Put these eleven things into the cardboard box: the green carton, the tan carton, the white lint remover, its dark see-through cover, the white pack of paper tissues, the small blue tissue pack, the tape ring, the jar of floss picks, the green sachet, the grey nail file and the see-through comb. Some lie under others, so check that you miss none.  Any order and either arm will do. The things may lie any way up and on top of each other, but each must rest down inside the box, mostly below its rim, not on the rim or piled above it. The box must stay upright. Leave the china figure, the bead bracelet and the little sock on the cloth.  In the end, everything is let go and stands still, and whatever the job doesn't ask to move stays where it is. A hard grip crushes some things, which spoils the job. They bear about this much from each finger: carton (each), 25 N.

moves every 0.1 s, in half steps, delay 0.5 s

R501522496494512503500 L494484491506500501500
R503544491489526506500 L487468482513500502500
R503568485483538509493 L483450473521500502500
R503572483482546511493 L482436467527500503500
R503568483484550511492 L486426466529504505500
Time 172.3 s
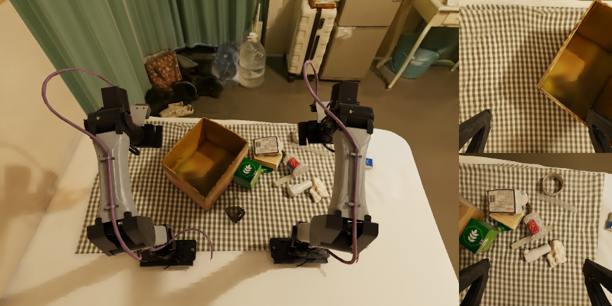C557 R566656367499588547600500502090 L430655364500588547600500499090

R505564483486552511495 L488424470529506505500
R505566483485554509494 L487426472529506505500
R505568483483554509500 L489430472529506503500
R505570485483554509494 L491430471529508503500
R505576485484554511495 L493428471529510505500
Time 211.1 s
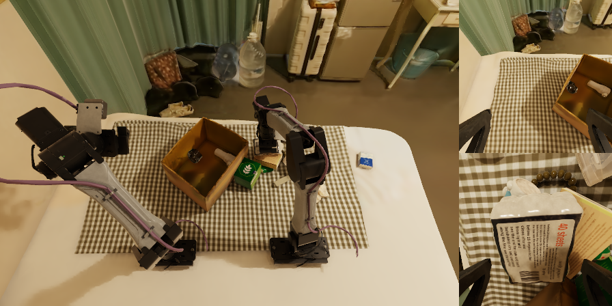C557 R537713397510597521496522402087 L418625347496559581600505502090

R502520502
R504524499
R504528497
R503524495
R503518493
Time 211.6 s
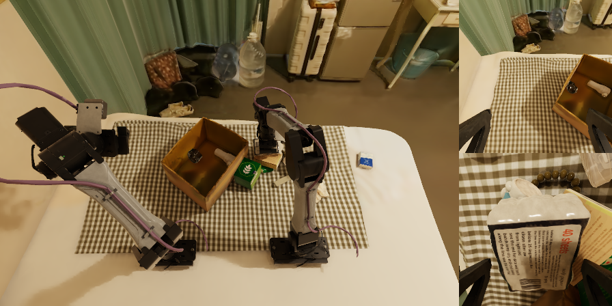C557 R537716399510597521496522402087 L418625347496559581600505502090

R501510494
R501508494498496500495
R501508492496496499495
R503508491496496499494
R503506493498496498494
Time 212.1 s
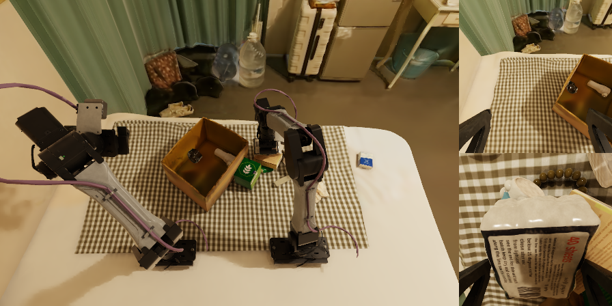C557 R538718399510597521496522402087 L418625347496559581600505502090

R503506493498498498494
R503504493498500498494
R501502494498500500494
R503502493498500500494
R501502494498500500494
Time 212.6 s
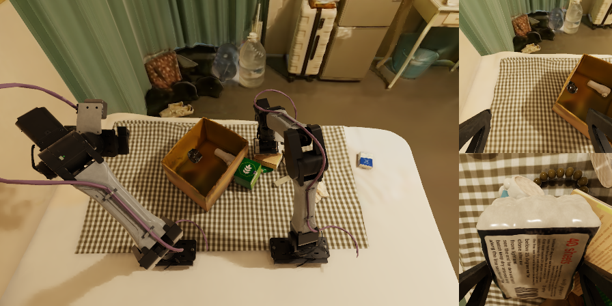C557 R538719399510597521498522402079 L418625347496559581600505502090

R501502496498500500494
R501500496498500500494
R501500496498500500495
R501500496498500500495
R501500496498500498507
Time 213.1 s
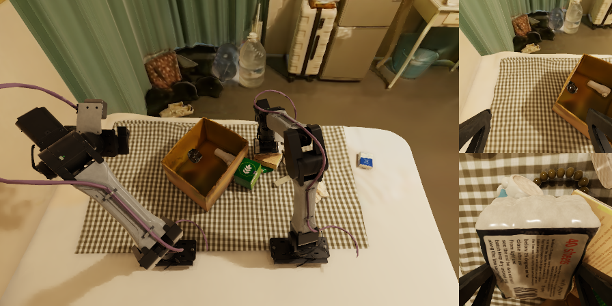C557 R538719399510597522498522402072 L418625347496559581600505502090

R501500496
R501500496
R501500496
R501500496
R501500496
hold
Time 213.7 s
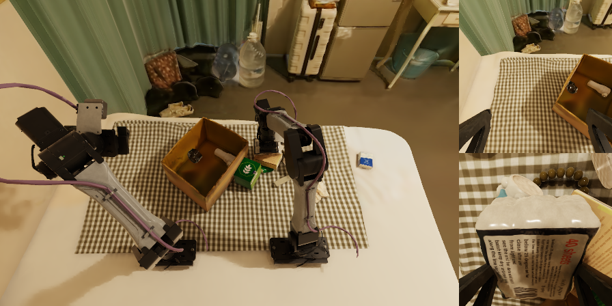C557 R538719399509597522498522402071 L418625347496559581600505502090

hold
R500486498
R500470500
R502438500
R501406506
R497364517509500503500
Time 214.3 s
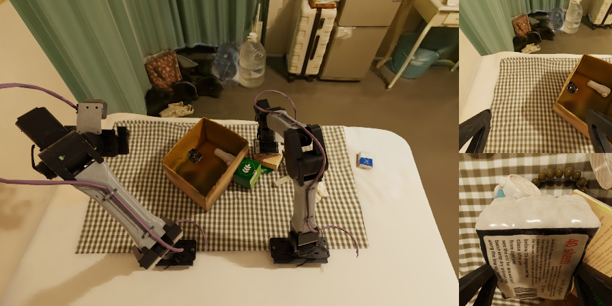C557 R538719399510597521498521402071 L418625347496559581600505502090

R494332523515498503500
R495316519519490505500
R497312509521484506500
R489324498521480506500
R481334493521478506500
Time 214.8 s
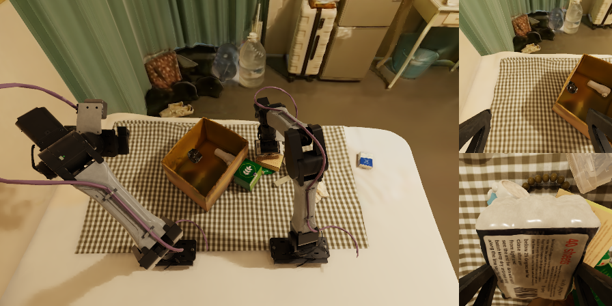C557 R538710397511598515499515401071 L418625347496559581600505502090

R472376491519468503500
R466414490514456499500
R455448488512448498500
R450454495516442497500
R443452502522442498500
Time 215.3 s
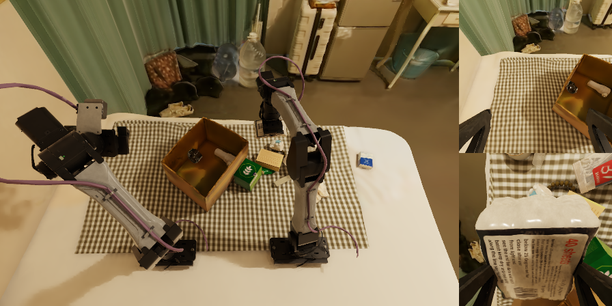C557 R538683399508597523506523403071 L418625347496559581600505502090

R441452500524440500500
R436454505527440501500
R435456510527440501500
R433456512529442501500
R431458512529442503500
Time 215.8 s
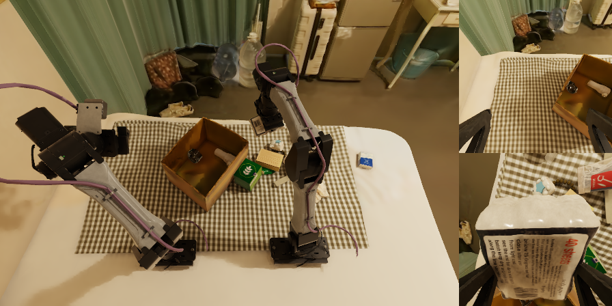C557 R532677395505597523538519409071 L418625347496559581600505502090

R433456510529442503500
R433454512529440503500
R431452512529440505500
R429454513527440505500
R429454511527440505500
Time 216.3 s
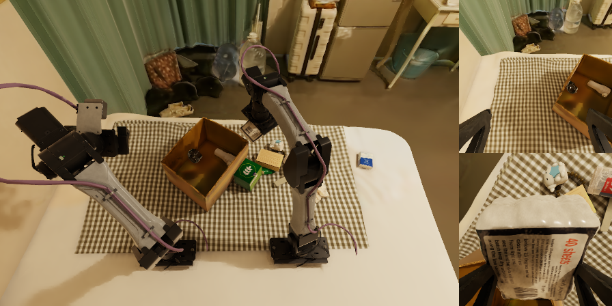C557 R522677392501597524568517429071 L418625347496559581600505502090

R428454509527440505500
R426454509527440505500
R426456509525442506500
R424456510526442508500
R423456512526440508500
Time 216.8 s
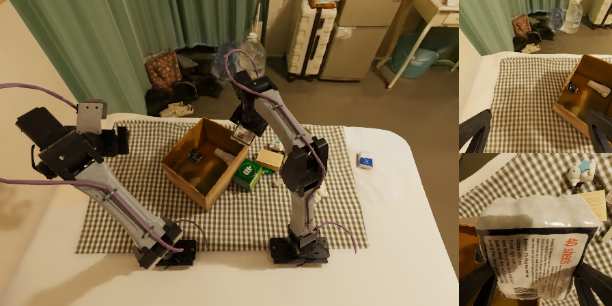C557 R514676390496597526588515455071 L418625347496559581600505502090

R421456514526440508500
R418456517526440508500
R417462515524440508500
R419470513519440507500
R423476510519440505500
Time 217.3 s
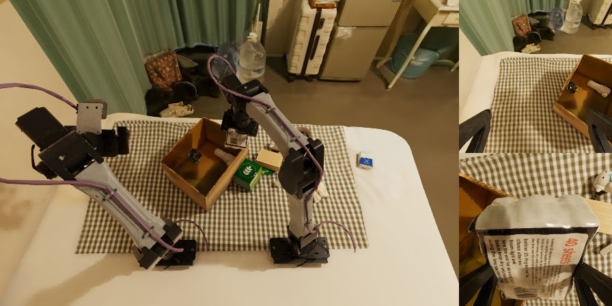C557 R504676387491596525599512492071 L418625347496559581600505502090

R425474511519440505500
R430476508517440505500
R433478510517440505500
R434484508515440505500
R434488506515442503500
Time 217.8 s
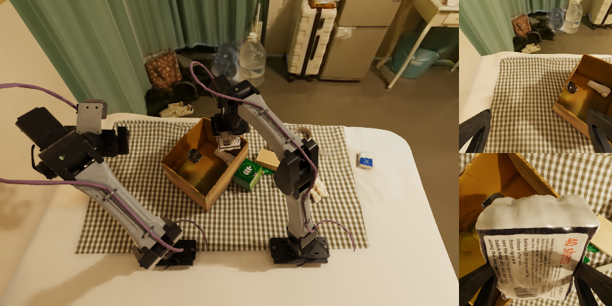C557 R493674386485596524596508528071 L418625347496559581600505502090

R434510504508448497500
R434530504502456489500
R446552506498462486500
R465568506495466483500
R483568507493474483500
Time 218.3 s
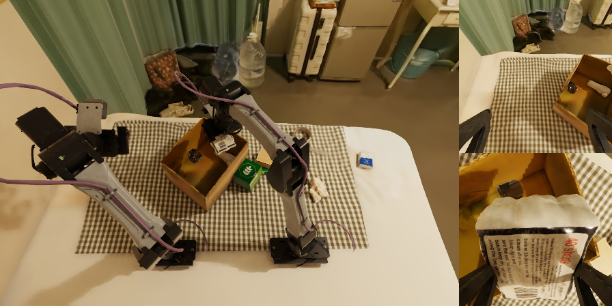C557 R486676385483596520583503556071 L418625347496559581600505502090

R490566510493480485500
R490568510492484489500
R490570510492486491500
R491576508492488489500
R493582505490488488500
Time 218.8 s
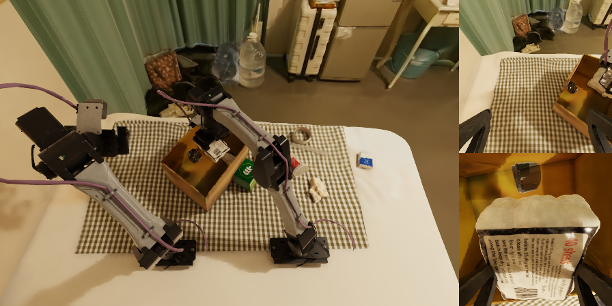C557 R480690383494600508567499574071 L418625347496559581600505502090

R489558508495492493500
R487554508497494496500
R487546508500496500500
R486548511500496502500
R480540516503496504500
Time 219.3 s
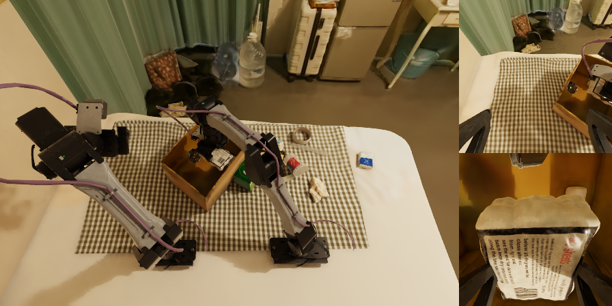C557 R482705382506600496561499579071 L418625347496559581600505502090

R477538518505498505500
R475534521507498507500
R477532518507498507500
R477530518507498507500
R477530518507498507500
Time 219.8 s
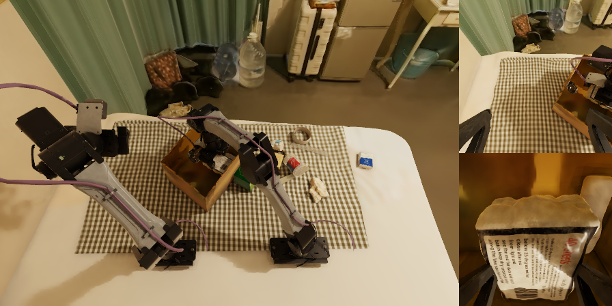C557 R483716380513598489559501581071 L418625347496559581600505502090

R477528518507500507500
R477526518505500507500
R477528516505500507500
R477522516505500507514
R477514516508500509513
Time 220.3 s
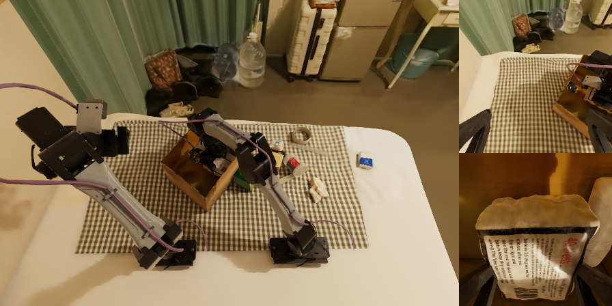C557 R483720380514598488558501581071 L418625347496559581600505502090

R477508516508500509508
R477506516508500509500
R477506516508500509500
R477506516508500509500
R478504514507500507500
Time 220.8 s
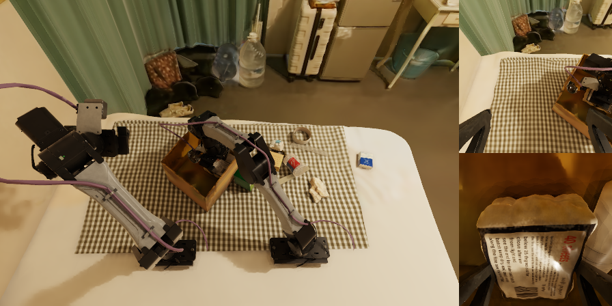C557 R483723380515598487558501581083 L418625347496559581600505502090

R484504511505500505500
R487502506
R491498506
R493496505
R496498503
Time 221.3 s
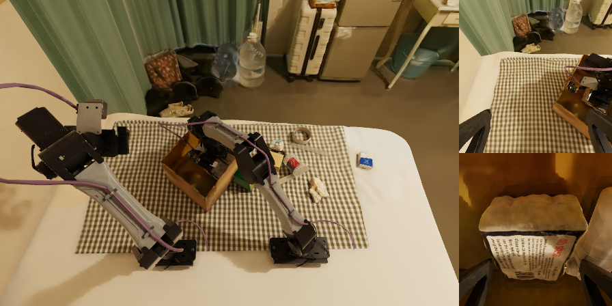C557 R482724381513599490558501581083 L418625347496559581600505502090

hold
hold
hold
hold
hold
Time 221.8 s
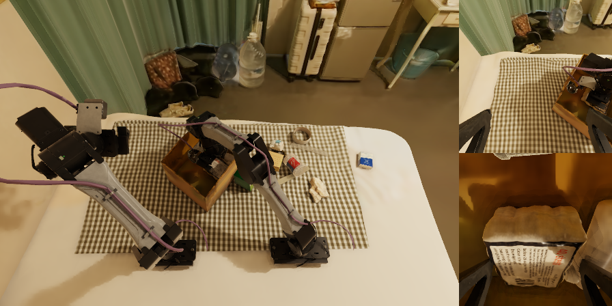C557 R480724383512599491558500582083 L418625347496559581600505502090

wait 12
R502472498502500502500
R502442500505500503500
R500396500510500510500
R497352505520498519500
R491314508530498529500
R493344507527498526500
R493346507529498527500
R510378510525496526500
R525390514525496528500
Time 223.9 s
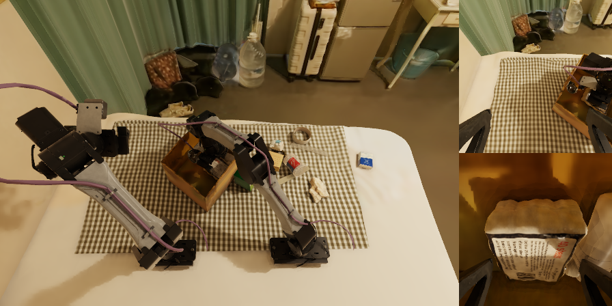C557 R481719381512599491558500581083 L418625347496559581600505502090

R548408520519494525500
R565426531514492522500
R570450538509490519500
R571472534505486515500
R570476528502484514500
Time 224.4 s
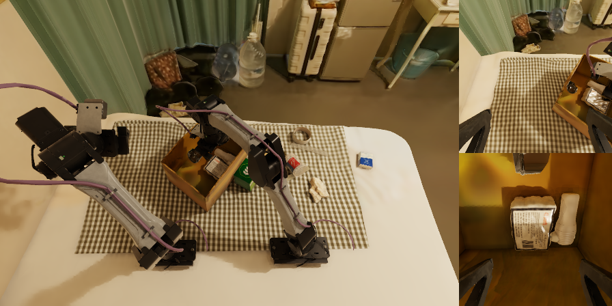C557 R482695381499600505558497582083 L418625347496559581600505502090

R566470527505484515500
R568466526507484517500
R569464524507484517500
R571468524507482515500
R571472524507482515500
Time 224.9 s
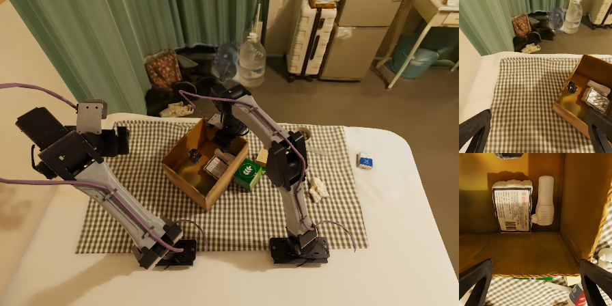C557 R500690387493600504558501582083 L418625347496559581600505502090

R570484518504482513500
R572490516502482514500
R565502513504482513500
R559512514504484513500
R545532512506484511505
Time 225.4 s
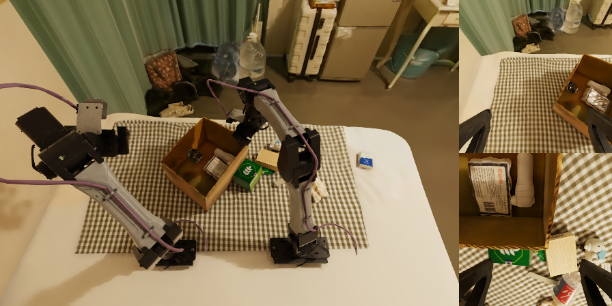C557 R515689392488599502555505583083 L418625347496559581600505502090

R532542519510486512505
R516548521512488512500
R509540525515490514500
R501530528517490513500
R497512527516492511500
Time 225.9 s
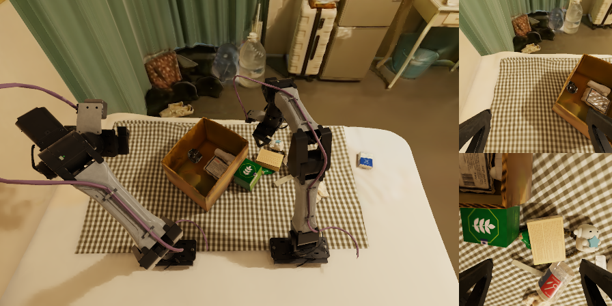C557 R531695393484599496552512585085 L418625347496559581600505502090

R496510525514494510500
R498510523512496508500
R499514518509496506500
R499514516509496506500
R499514516509496506500
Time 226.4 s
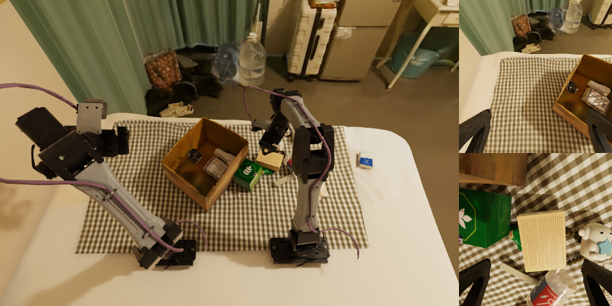C557 R535707393481598494548514586087 L418625347496559581600505502090

R499514514507496507500
R499514514507498507500
R499512516507498507500
R497510515505498505500
R497504515505498505500
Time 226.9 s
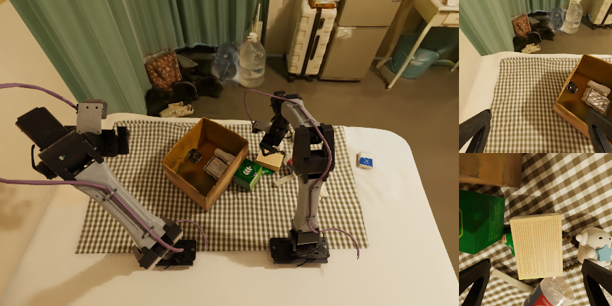C557 R535710394480598496547513587087 L418625347496559581600505502090

R496502513505496505500
R496500513505496505500
R496500511505496505500
R496500511505498505500
R498500511505498505500
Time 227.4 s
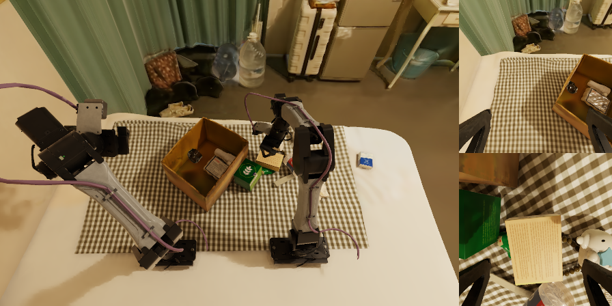C557 R535712395480598497547512587087 L418625347496559581600505502090

R499500506
hold
hold
hold
hold
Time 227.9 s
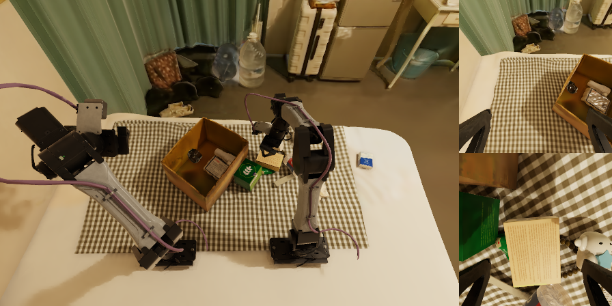C557 R535712396479598499546511588087 L418625347496559581600505502090

hold
hold
hold
R503504495500498498500
R507508493502496498500
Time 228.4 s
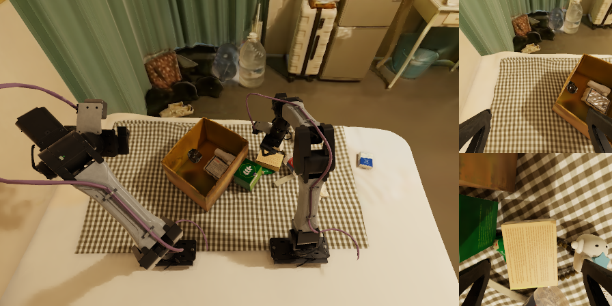C557 R535712396478597499546511588087 L418625347496559581600505502090

R510510490504494497500
R513506492506494497500
R514498498509494496500
R514492501511494496500
R514488501513494494500
R513480506513494494500
R515478505515496493500
R515478505515496493500
R518482501515496493500
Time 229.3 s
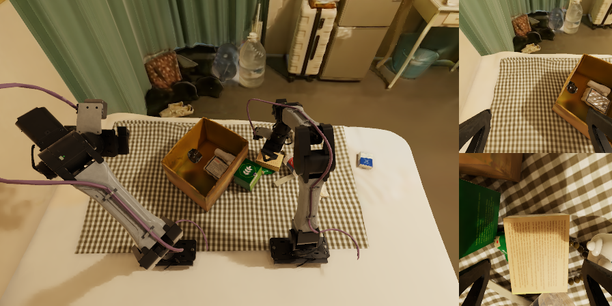C557 R536718392478597496543514589087 L418625347496559581600505502090

R521482502513496494500
R519482505513496494500
R516484507513496494500
R510488508513498494500
R508490509511498494500
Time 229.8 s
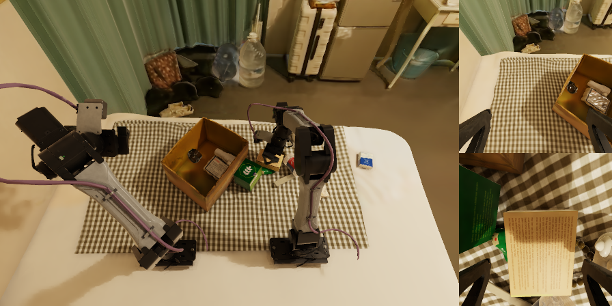C557 R537720390479598497540512591087 L418625347496559581600505502090

R508492511511498494500
R508492511511498496500
R508494509509500494500
R506496509509500494500
R504498511509500494500
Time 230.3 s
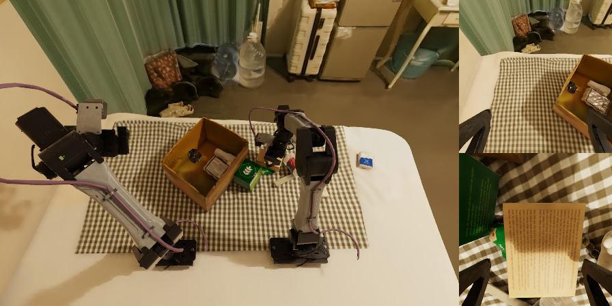C557 R538723389480598498539510592087 L418625347496559581600505502090

R504502509507500495500
R503506506507500495500
R503508504505500495500
R501510506505500495500
R500510510505500495500
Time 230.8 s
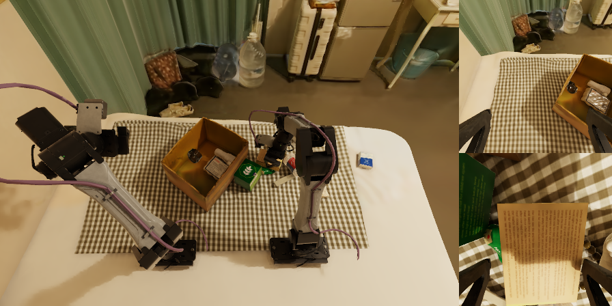C557 R538724390480598500538508592087 L418625347496559581600505502090

R499514508
R499514504
R498510502
R500506502
R501502504501502496495
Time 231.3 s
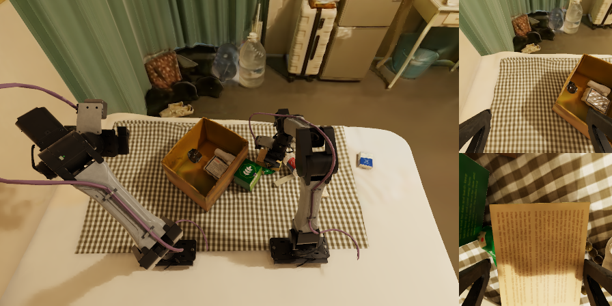C557 R538726390480598501538507592087 L418625347496559581600505502090

R503502504501502496495
R502502502501502496495
R502502502499502496495
R502502500499502496495
R502500500500502498495
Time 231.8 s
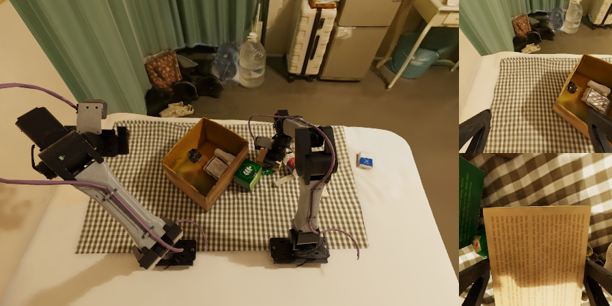C557 R538728391480598502538506592086 L418625347496559581600505502090

R500500500500500498495
R500498500500500500495
R500498500500500500495
R500498500500500500495
R500498500500500500508
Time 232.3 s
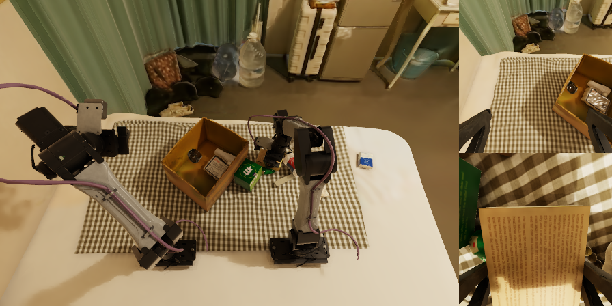C557 R538728391482598503539505592077 L418625347496559581600505502090

hold
hold
hold
R500484500
R500470500
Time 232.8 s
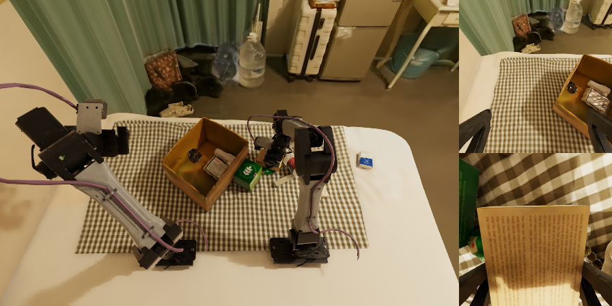C557 R538728391482598503539505592075 L418625347496559581600505502090

R500438500
R498408502
R499366506
R499336504506500501500
R498320498506500501500
R498320488504500501500
R487342474502500502500
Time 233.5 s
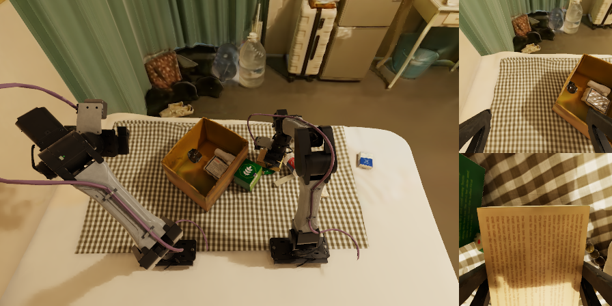C557 R538725390482598500539507592075 L418625347496559581600505502090

R475360464
R452398460498504500500
R434424463498510500500
R423456465498512500500
R420468472500516502500
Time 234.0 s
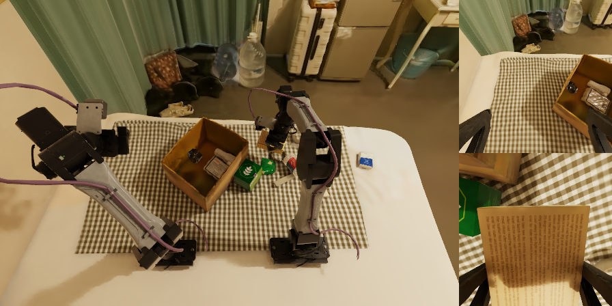C557 R538695396482598507539501592075 L418625347496559581600505502090

R422472484504518501500
R423472489507520503500
R422472496509520503500
R419476500509520503500
R417480503509520503500
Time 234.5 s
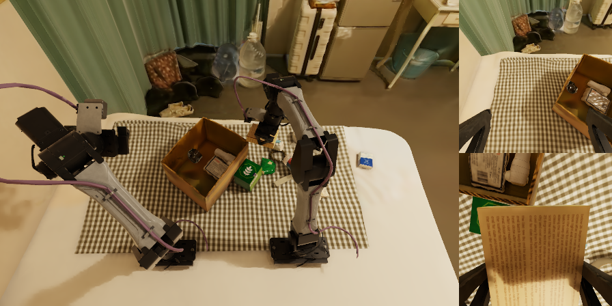C557 R523685390482598503539504592075 L418625347496559581600505502090

R416488505506520501500
R418494505506520501500
R418494505506520501500
R419502502504520501500
R421508502505520503500
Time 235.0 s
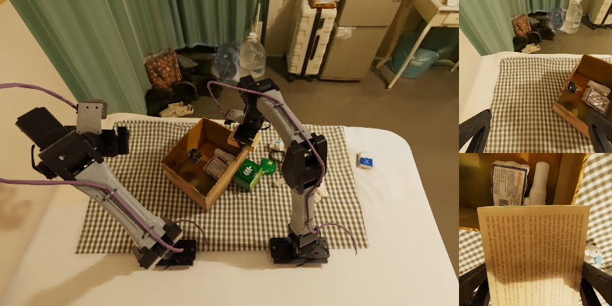C557 R506682386483598506546503589075 L418625347496559581600505502090

R434530504504518501500
R444546506504514501500
R462564515507512503500
R477580518507508503500
R486586523507506503500
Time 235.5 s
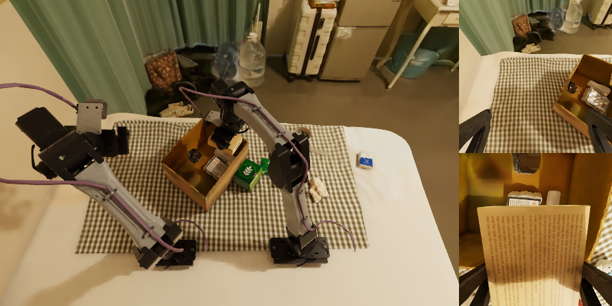C557 R487685383485599507553503585075 L418625347496559581600505502090

R486576525509504506500
R483542528512502510500
R483540528512502510500
R483536528512502510500
R488544523509502506500
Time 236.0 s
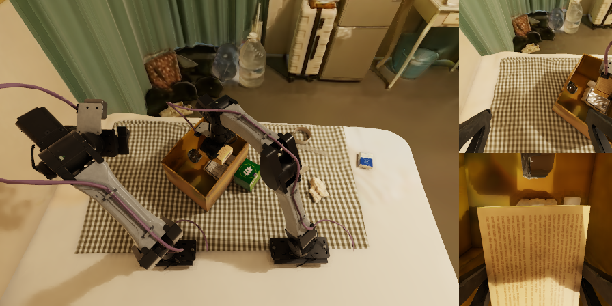C557 R483699381488599504557504582075 L418625347496559581600505502090

R489530520509502506500
R489526520509502506500
R491524518509500504500
R491524518507500505500
R491522516507500505500
